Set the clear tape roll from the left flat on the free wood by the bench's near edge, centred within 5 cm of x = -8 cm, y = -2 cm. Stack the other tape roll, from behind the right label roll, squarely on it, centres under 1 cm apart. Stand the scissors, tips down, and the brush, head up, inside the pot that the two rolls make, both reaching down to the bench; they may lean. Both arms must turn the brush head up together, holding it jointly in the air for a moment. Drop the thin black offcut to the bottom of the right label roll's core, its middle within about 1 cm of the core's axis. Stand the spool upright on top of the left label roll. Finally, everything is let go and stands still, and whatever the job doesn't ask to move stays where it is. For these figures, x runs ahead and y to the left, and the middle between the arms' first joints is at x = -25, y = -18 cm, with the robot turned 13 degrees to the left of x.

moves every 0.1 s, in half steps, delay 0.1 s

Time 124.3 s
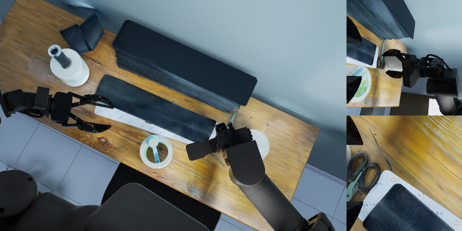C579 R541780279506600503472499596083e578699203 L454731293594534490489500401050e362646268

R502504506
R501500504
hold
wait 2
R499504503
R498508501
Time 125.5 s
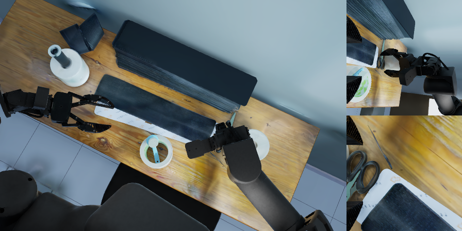C579 R542783279508600502473500596083e576700205 L454731293594534490489500401050e362646268

R499510496
R499510496
R499514496
R496516495500502500500
R496510495
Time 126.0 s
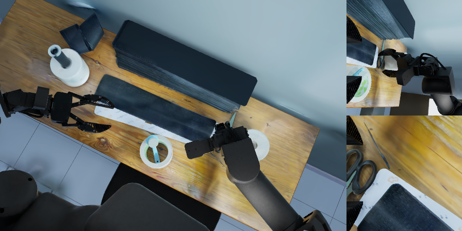C579 R541785279508600502473500596083e576701205 L454731293594534490489500401050e362646268

R497506497
R499506498
R501506497
R499506498e504496505
R499506498e504496505
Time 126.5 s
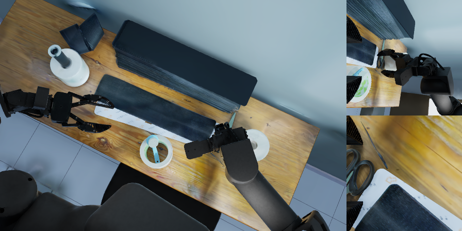C579 R541787279508600502474500596083e575701205 L454731293594534490489500401050e362646268

R504504499
R503506497
R503508497
R503508497
R500500500
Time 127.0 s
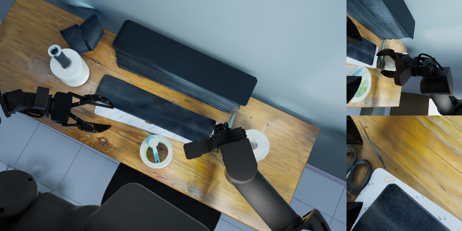C579 R540787279508600503473500596085e575701205 L454731293594534490489500401050e362646268

hold
hold
hold
R500496500
R500492500
R501494502503500501460
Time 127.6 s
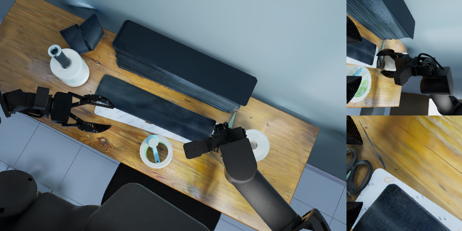C579 R540786279508600502474500596085e575701205 L454731293594534490489500401050e362646268

R503496501502500499460
R502500499500500500460
R501502497500500500460
R499500498500500500460
R499500498500500500460
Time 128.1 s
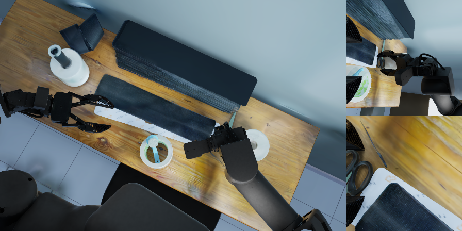C579 R541786279508600503474499596069e576700205 L454731293594534490489500401050e362646268

R499494498
R501486497
R500464500
R501444504
R501446510
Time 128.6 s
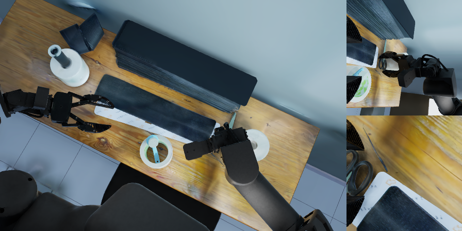C579 R540781278508600502473501596069e577700205 L454731293594534490489500401050e362646268

R503460508
R504478505
R504490505
R503496503
R501498504
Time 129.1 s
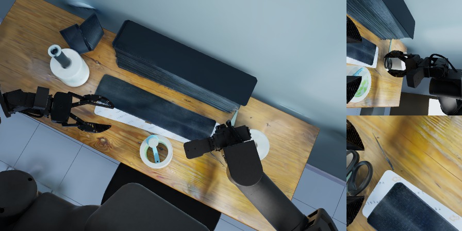C579 R540775279508600503473500596069e579698205 L454731293594534490489500401050e362646268

R501498504
R501498504
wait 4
R497494499497502505490
R495486497497502509490
R486468496496506520490
R477456493494510532490
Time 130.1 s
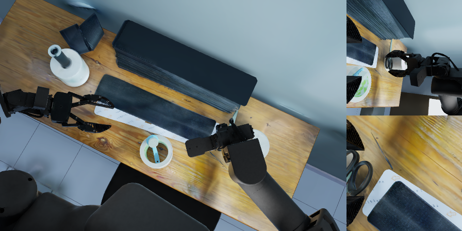C579 R539772278502600501475500597069e580698205 L454731293594534490489500401050e362646268

R469450489490514535490
R465448489490514535490e518486490
R455448485490514535490e516488492
R458446487490516533490
R451448487490516533490
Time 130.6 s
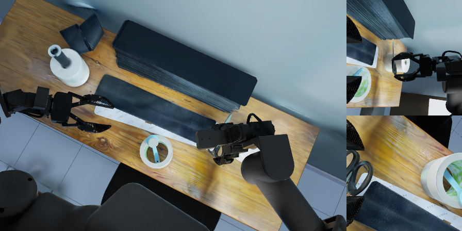C579 R528758275467594493489504599069e583696201 L454731293594534490489500401050e362646268

R449452481488516534490
R445454480488514534490
R445454480489514531490e500502487
R442456479489516531490e500502487
R449458479489516529490
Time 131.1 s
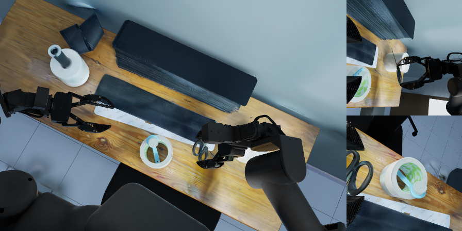C579 R515747271442581490499512599069e581698198 L454731293594534490489500401050e362646268

R444458478487514530490
R441458480487514530490
R441460480485516532490
R440462478485516532490
R440464478485518532490
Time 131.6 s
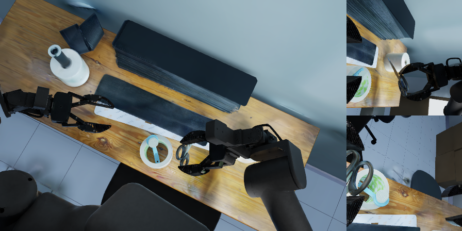C579 R500735266420559491509527596069e575703192 L454731293594534490489500401050e362646268

R438464478486518534490
R440470478484518533490
R441474480482516534490
R446490482483516531490
R453506486482516527490
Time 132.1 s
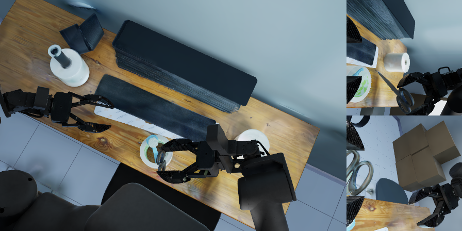C579 R485728262406533498513543589069e564709183 L454731293594534490489500401050e362646268

R469530489485510518490
R482546496491506509490
R489554499
R489554499
R491548499
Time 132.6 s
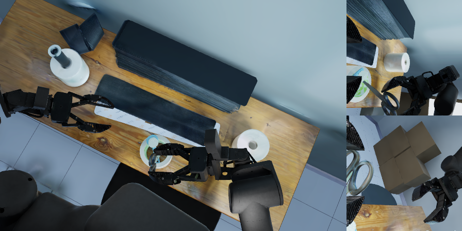C579 R481738261403525502515550585069e556712178 L454731293594534490489500401050e362646268

R493542498
R493524498
R495520497
R495520497
R495516497
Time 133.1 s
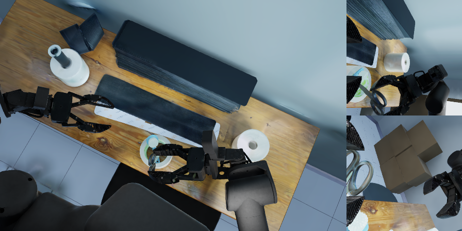C579 R480746262403525502515550585069e555712179 L454731293594534490489500401050e362646268

R495512497
R496512499
R496512499
R496508499
R496510499
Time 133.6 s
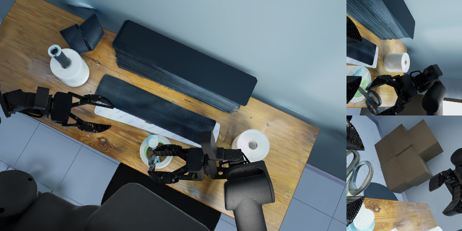C579 R480749262403525502515551585069e554712179 L454731293594534490489500401050e362646268

R496508499
R495506497
R496506499
R497506499
Re509498501
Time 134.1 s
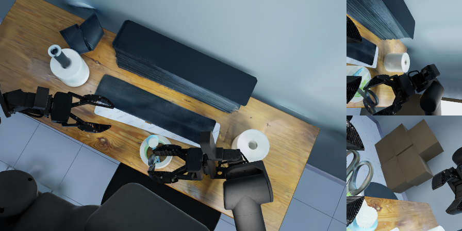C579 R480751262403525502515551585069e554713180 L454731293594534490489500401050e362646268

hold
hold
R497498497
hold
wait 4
R500500500500500500514
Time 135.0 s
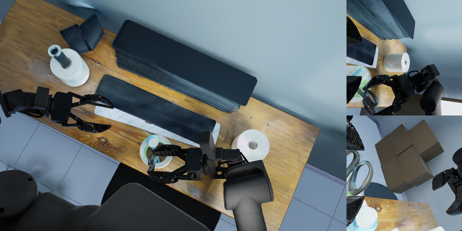C579 R479751262403525501514550585069e555712180 L454731293594534490489500401050e362646268

R500500500500500500511
R500500500500500500509
hold
hold
hold
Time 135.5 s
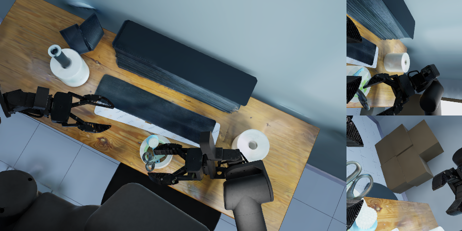C579 R479751262403525501514550585079e555712180 L454731293594534490489500401050e362646268

hold
R502500499
R504498499
R517490501
R532482500
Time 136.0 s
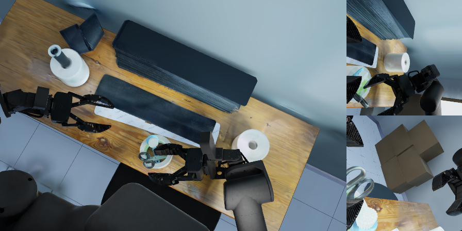C579 R480750261403525501514550585079e556712179 L454731293594534490489500401050e362646268

R549480503502502493500
R561480505505502490500
R566494508506506481492
R570510513508508472492
R567520511508508468482
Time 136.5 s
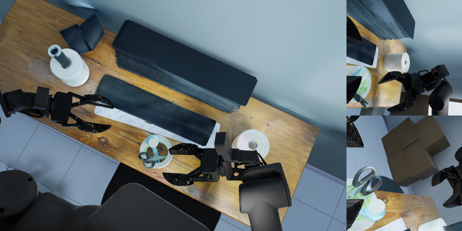C579 R493747262406534504521546586075e563709177 L454731293594534490489500401050e362646268

R568528513508508466486
R566532514507510464481
R564534515504510463487
R561534513503510463482
R559536514503510465487
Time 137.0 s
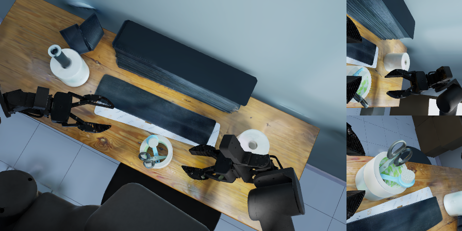C579 R511757266425564515543530585048e570705174 L454731293594534490489500401050e362646268

R558538515503510463481
R557540513503512463487
R547536514502510468486
R541534510499510471492
R521518508499506484495
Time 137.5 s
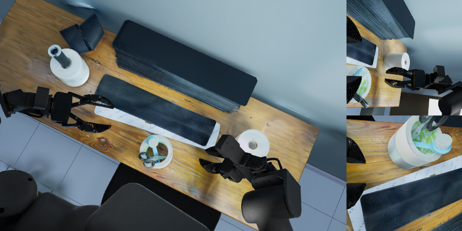C579 R524766268448582522557514581028e573703175 L454731293594534490489500401050e362646268

R515514506497506486500
R522520510498510482500
R511512507500506487500
R508510506499504490500
R515514508498506488500
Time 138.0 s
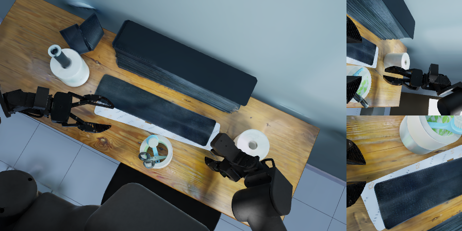C579 R529771269461589523563507577025e573704178 L454731293594534490489500401050e362646268

R511510507499506492500
R508510504500506494500
R508510504499506492500
R505510503497504492500
R506508504498504494500
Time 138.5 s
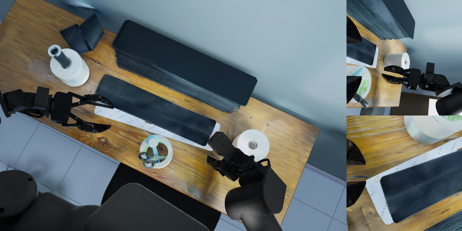C579 R531774270469592524567503574025e571705180 L454731293594534490489500401050e362646268

R508510506500506494500
R506508504500504494500
R503506501498502494500
R506506504498504494500
R506504504e488508502
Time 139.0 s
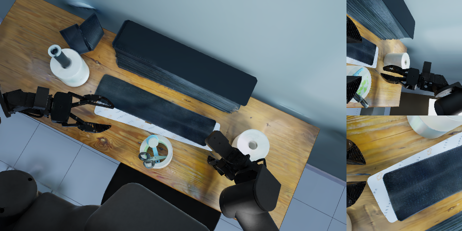C579 R532776270475594524570501572025e570706182 L454731293594534490489500401050e362646268

R503502503e489506497
hold
hold
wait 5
R500504500500500500495
R500508500500500500495
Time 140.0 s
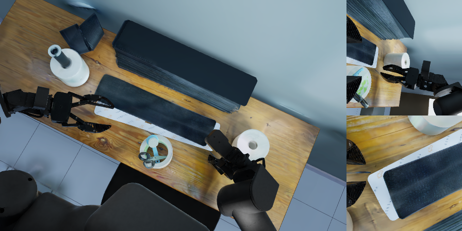C579 R533776271476594524571500571024e569707182 L454731293594534490489500401050e362646268

R500512500
R500510500
R499510498
R500512500
R500514500
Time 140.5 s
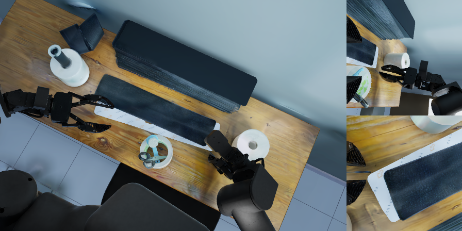C579 R533779271476594524571500571020e567707182 L454731293594534490489500401050e362646268

R500508500
R500508500500500500494
R500510500500500500494e487506494
R499512498500500500495e487506492
R499510498
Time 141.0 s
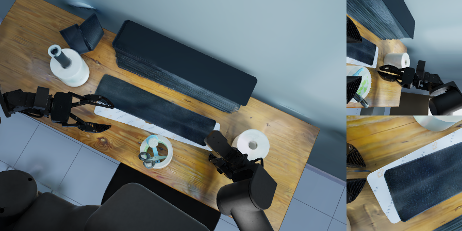C579 R533781271476594524570500571016e566708181 L454731293594534490489500401050e362646268

R500506500
R500504500
hold
R499504498
R500504500
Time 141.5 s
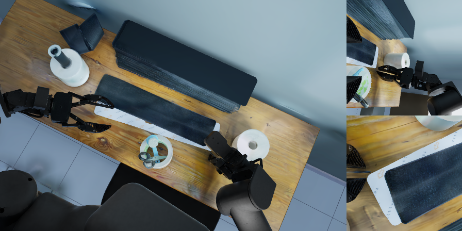C579 R533783271476594524570499571014e565708181 L454731293594534490489500401050e362646268

R500504500
R500504500
R500504500
R498504501
R500500500
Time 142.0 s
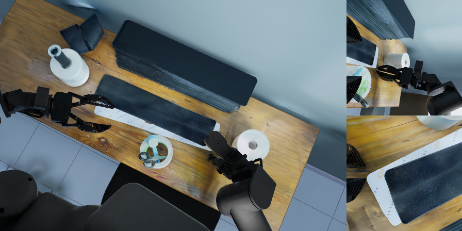C579 R533783271476594525570499571014e565708181 L454731293594534490489500401050e362646268

R500500500
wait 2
R500502500500500500494
R500502500500500500494
R500504500500500500487
R502504499500500500490
hold
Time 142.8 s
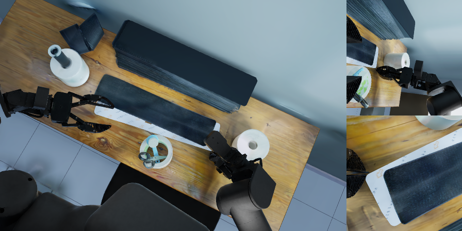C579 R533783272476594525570500571002e565709180 L454731293594534490489500401050e362646268

hold
R501502497
R501500497
R498482494503500503500
R495466491506500504500
R490454495516500516500
R488450496525500525500
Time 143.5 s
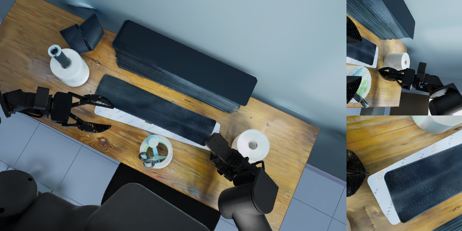C579 R531778271470591530570500572000e565707175 L454731293594534490489500401050e362646268

R500462494521502520500
R502474493513502515500
R499486498507500508500
R504494499
R501496502
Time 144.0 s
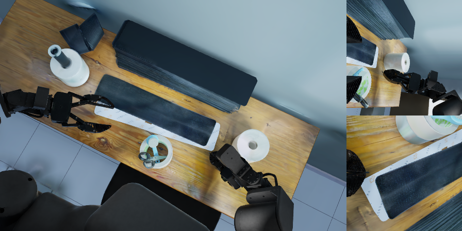C579 R531773270460583539570500571000e564705164 L454731293594534490489500401050e362646268

R499496503
R499496503
R499496503
R499496503
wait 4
R500490500505502503500
R502480499510502505500
R506464494517502513500
R510448492523504520500
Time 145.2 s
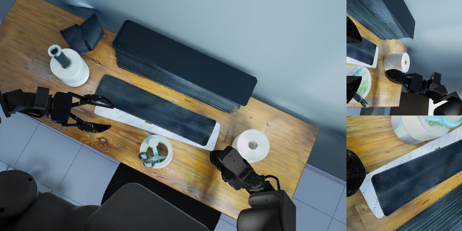C579 R530769270457578545570498571000e564703160 L454731293594534490489500401050e362646268

R522440491527506523500
R524438490529506524500
R535442492527508523500
R536444494525506525500
R540446501526506527500
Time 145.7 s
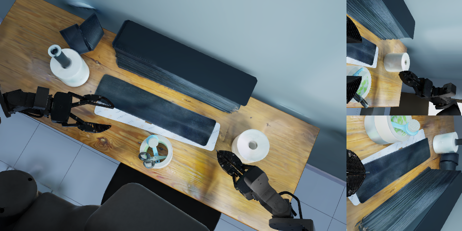C579 R534749270442549565573496568000e559698147 L454731293594534490489500401050e362646268

R546452506525506525500
R552460512525504525500
R556466517526504527500
R556478523525504525500
R552488525522502522500
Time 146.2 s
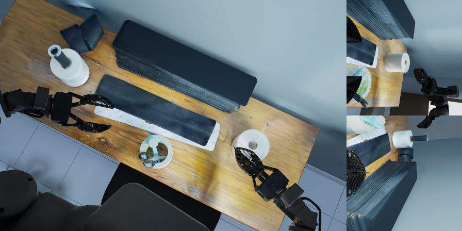C579 R546737273435517575575499566000e556701150 L454731293594534490489500401050e362646268

R531498517512502511500
R524502515509502509500
R523500513513500513500
R519504513508500510500
R515506512507500508500
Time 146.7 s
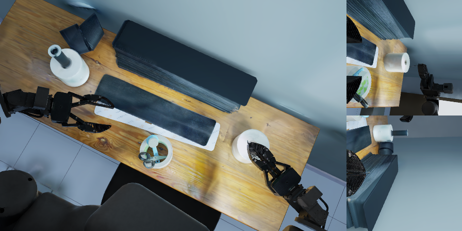C579 R553736276435502576576499565000e555706159 L454731293594534490489500401050e362646268

R515504512509500508500
R512506511506500506500
R509506509506500506500
R509506508504500507500
R507506508504500505500
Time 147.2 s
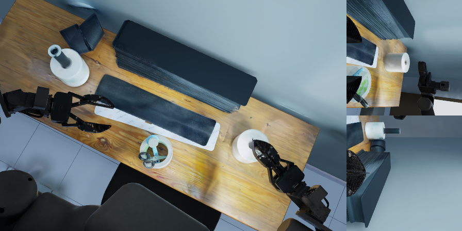C579 R556737279435493575576500565000e555709167 L454731293594534490489500401050e362646268

R506504506504500505500
R506506506504500505500
R504506505
R504506505503500503500
R504506505504500505500
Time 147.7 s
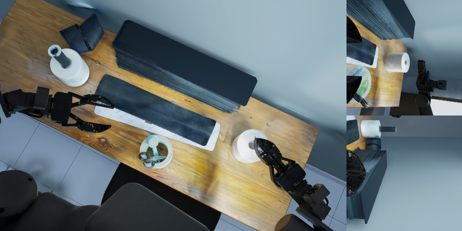C579 R558738280435488575576499565000e555711171 L454731293594534490489500401050e362646268

R502506506
R499502503
hold
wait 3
R499510496
R500518494
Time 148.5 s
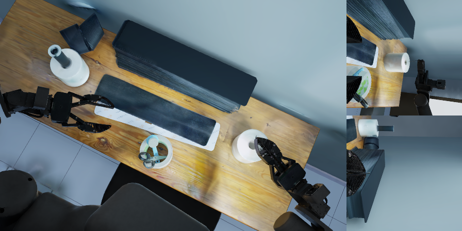C579 R559738280435486575576500565000e555711173 L454731293594534490489500401050e362646268

R503526495
R505530496
R506530498
R504528499
R504522499
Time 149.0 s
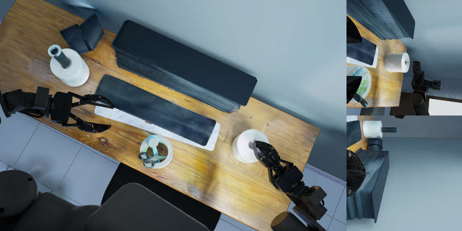C579 R559745278435486575576500565000e555712178 L454731293594534490489500401050e362646268

R504518501e518496517
R504514501e520496515
R501518497
R499512498
R503510501
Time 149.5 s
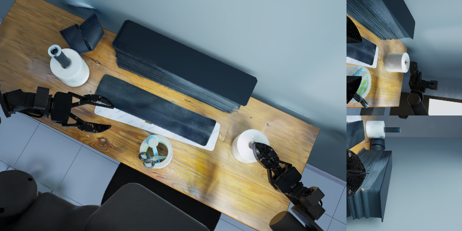C579 R560749278435486575576500565000e557712181 L454731293594534490489500401050e362646268

R500506500500500500524
R501502502500500500524
R501500502500500500519e509496503
R501500502500500500507
hold
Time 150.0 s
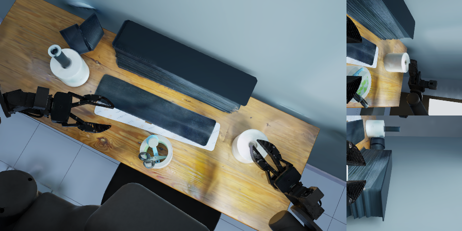C579 R560750278436486575576500565022e557712183 L454731293594534490489500401050e362646268

hold
hold
hold
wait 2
R504490494500500500507
R509482489500500500507
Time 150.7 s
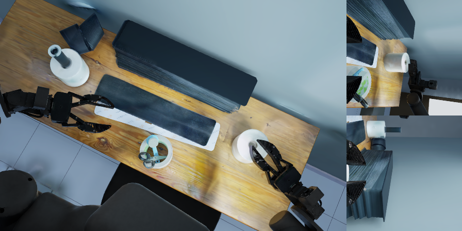C579 R560749278435486575576500565025e558711180 L454731293594534490489500401050e362646268

R517460475500500500525
R527442466500500500522
R523448467502498499525
R515462474500498500515
R506482485500500500509
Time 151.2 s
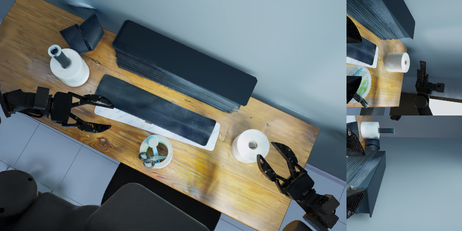C579 R565738272435485575575500566056e561708170 L454731293594534490489500401050e362646268

R504494492
hold
hold
hold
hold
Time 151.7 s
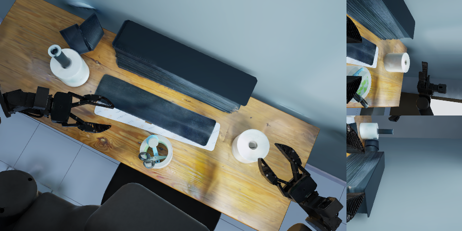C579 R566737272435486575576500566059e562707168 L454731293594534490489500401050e362646268

hold
hold
hold
hold
hold
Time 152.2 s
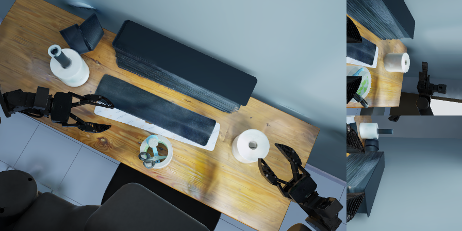C579 R566737271435486575576500565059e562707168 L454731293594534490489500401050e362646268

hold
hold
hold
hold
hold
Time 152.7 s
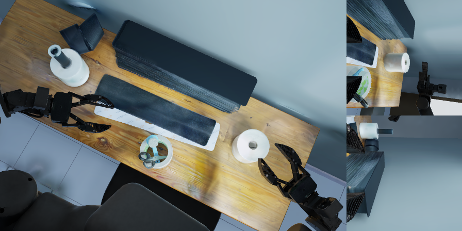C579 R566737271435486575576500565059e562707168 L454731293594534490489500401050e362646268

done
